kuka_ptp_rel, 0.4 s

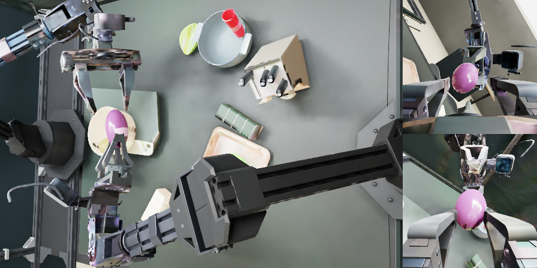R joints 23 35 -17 -77 102 80, 15 33 225, 96 14 -23, 24 -83 50, 32. L joints 38 25 3 -77 108 63, 72 46 236, -96 -29 0, -15 48 86, 54. Camera 0 -500 746, 4 55 -84, 4 -84 -55

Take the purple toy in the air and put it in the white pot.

R: GRIP(26.6)
L: PTP_REL {A1 -0.03, A2 0.06, A3 -0.05, A4 -0.02, A5 -0.02, A6 -0.02}
L: GRIP(54.7)
